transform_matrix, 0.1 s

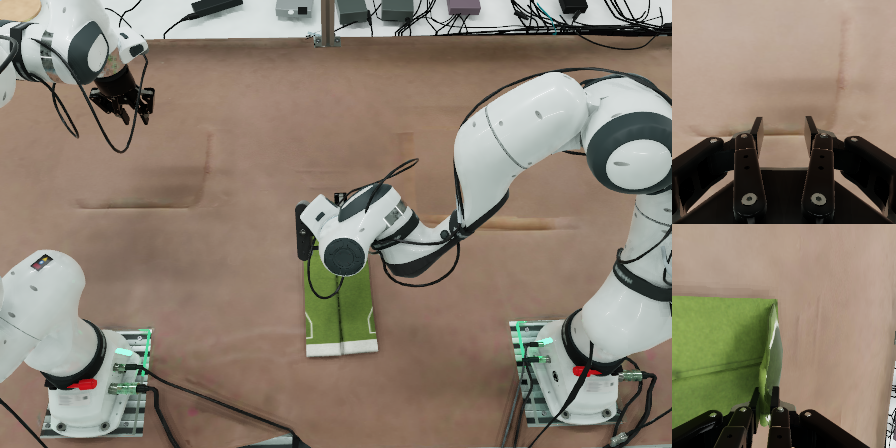R 308 -17 102, 63 0 -77, 77 2 63, 13. L 514 453 211, -1 0 -100, -3 -100 0, 42. Camera -233 20 1125, 45 -2 -89, -3 -100 1
right matrix: -0.022 0.773 0.634 0.308 1.000 0.025 0.004 -0.017 -0.012 0.634 -0.774 0.102; gripper: 0.013
left matrix: 0.999 -0.033 -0.006 0.514 -0.033 -0.999 -0.004 0.453 -0.006 0.004 -1.000 0.211; gripper: 0.042

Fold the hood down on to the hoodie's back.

right matrix: -0.002 0.677 0.736 0.285 1.000 -0.002 0.005 -0.013 0.005 0.736 -0.677 0.096; gripper: 0.000
